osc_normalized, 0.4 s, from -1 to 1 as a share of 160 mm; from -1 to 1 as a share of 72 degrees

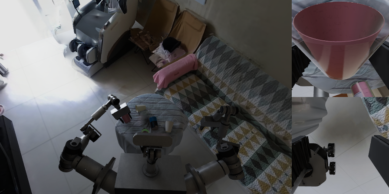R 348 -441 175, 1 2 -100, 0 -100 -2, 72. L 468 198 42, -13 -34 -93, 46 -85 25, 72. Camera -170 28 1333, 56 1 -83, 3 -100 2

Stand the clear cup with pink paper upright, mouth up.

[0.000, 0.000, 0.000, 0.000, 0.000, 0.000, -0.98, 0.000, 0.000, 0.000, 0.000, 0.000, 0.000, -0.77]
